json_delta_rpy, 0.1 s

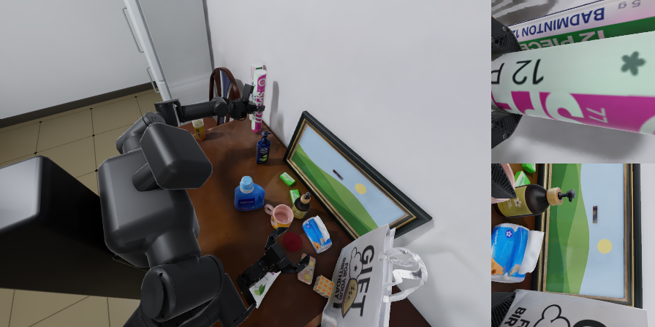R 373 -232 190, 95 12 -28, 12 -99 -1, 108. L 640 533 209, 81 39 -44, 45 -89 3, 65. Camera 89 -313 949, 29 53 -80, 88 -47 0

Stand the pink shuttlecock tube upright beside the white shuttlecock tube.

{"left": {"position": {"x": 9.1, "y": 6.0, "z": -3.2}, "rotation": {"roll": 0.7, "pitch": -0.6, "yaw": -0.1}, "grip": 0.23}}
